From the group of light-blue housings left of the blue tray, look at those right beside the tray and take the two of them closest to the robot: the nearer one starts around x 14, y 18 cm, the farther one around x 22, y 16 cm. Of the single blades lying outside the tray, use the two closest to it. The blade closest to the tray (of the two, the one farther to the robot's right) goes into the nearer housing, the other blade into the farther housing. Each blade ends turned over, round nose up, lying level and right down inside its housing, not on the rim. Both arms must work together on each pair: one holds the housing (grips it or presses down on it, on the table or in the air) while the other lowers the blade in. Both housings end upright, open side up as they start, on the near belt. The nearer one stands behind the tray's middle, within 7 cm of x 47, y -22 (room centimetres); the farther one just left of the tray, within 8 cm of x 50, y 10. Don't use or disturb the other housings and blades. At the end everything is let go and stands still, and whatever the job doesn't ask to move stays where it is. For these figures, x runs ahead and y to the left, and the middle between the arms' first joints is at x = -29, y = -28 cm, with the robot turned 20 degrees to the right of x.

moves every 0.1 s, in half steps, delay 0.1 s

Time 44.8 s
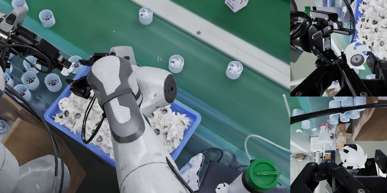C566 R448739379424551539454499411067e518662247 L446739381586531458473595514039e412645320

R487506509
R493504507500502500460
R498500504500502500460
R498500501500500500460
R498500501500500500460
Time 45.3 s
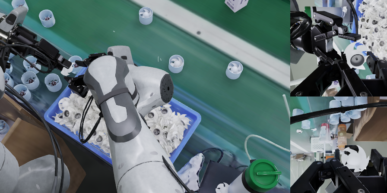C566 R446740380424551540453499412046e517664248 L446739381586531458473595514039e412645320

R498500501500500500460
R498500501500500500460
R498500501500500500460
R500500500500500500460 L500500500498500501527
L498500501498500501527
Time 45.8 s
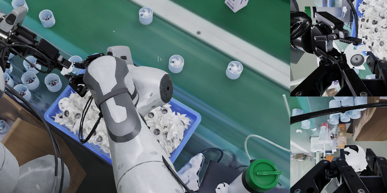C566 R446740380424551540453499412040e517664248 L446739381586531458472595513039e412645319

L493496504495496503527
L485494507494494506521
R501502502495500489490 L469492515487486513512
R500502500489498479490 L458488520480480517500
R498498501484498475490 L453498523479480519500
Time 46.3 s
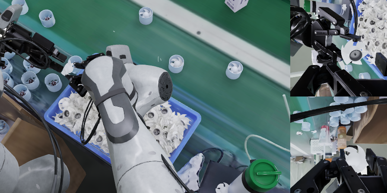C566 R446740380428558537454499411040e516664248 L440737384587534464463593500066e411645319

R500500500485498476490 L455508522479480519500
R506504501461528502490 L460524523479480519500
R502502499436560527490 L461530521479480519500
R501502497432568534490 L464536518478480517500
R501500497433566533490 L468536521479478519500
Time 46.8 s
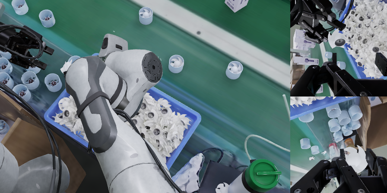C566 R446740380433567533430460441039e514665248 L429743390586542472451583473066e409646320

R501500497432566532490 L470538520479478519500
R501500497432566532490 L470538517479480519500
R499500498431568533490 L472542516479480519500
R500500500431568533490 L471544518479480519500
R500500500431568533490 L476542518479480519500
